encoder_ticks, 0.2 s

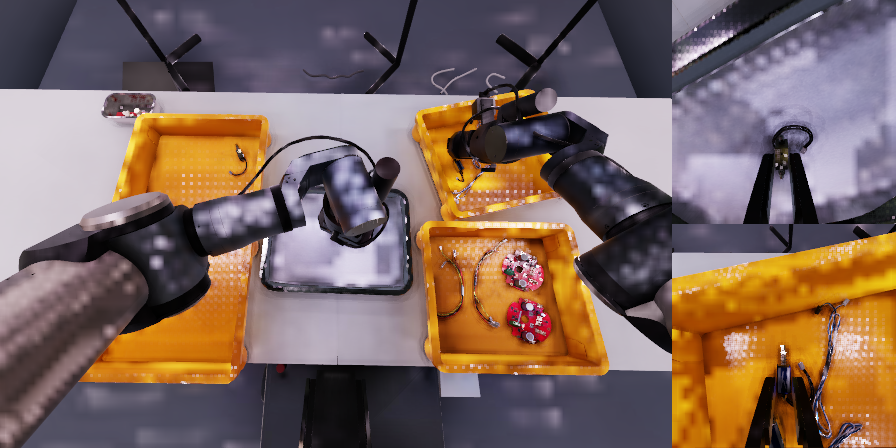R joints -61 -40 41 -40 -55 35 -78, 544 -325 21, 50 0 -87, 1 -100 0, 15. L joints -65 17 -61 -76 42 84 46, 302 -14 21, 0 0 -100, -42 -91 0, 13. Camera 147 3 602, 29 1 -96, 2 -100 0
1352,1592,2519,1596,1419,2448,1157,15,1311,2238,1356,1183,2527,3002,2570,13

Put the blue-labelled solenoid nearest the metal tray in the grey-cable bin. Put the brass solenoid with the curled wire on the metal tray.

1357,1590,2520,1586,1428,2444,1169,28,1312,2240,1356,1182,2527,3002,2565,28
